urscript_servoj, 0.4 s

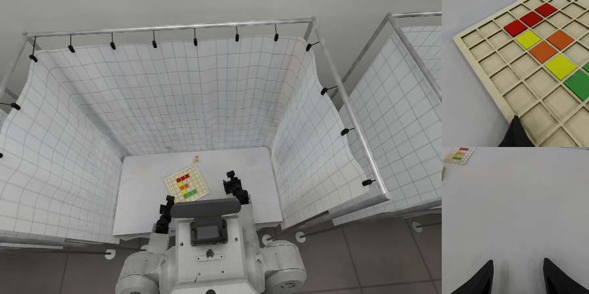R joints 23 6 3 112 16 -39 23, 457 -99 42, 71 31 -64, 32 -94 -10, 46. L joints -38 14 -1 -118 -1 26 7, 358 239 19, 78 -13 -62, -24 -96 -11, 0. Camera 37 -30 1355, 44 -3 -90, -7 -100 0
servoj([0.3998, 0.0968, 0.0587, 1.9604, 0.2772, -0.6791, 0.4003]) # right
rq_move(124) # right
servoj([-0.6711, 0.2405, -0.0139, -2.0557, -0.0091, 0.4527, 0.1195]) # left
rq_move(255) # left

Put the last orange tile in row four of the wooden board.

servoj([0.4303, 0.1095, 0.0422, 1.9688, 0.1726, -0.6556, 0.2295]) # right
rq_move(121) # right
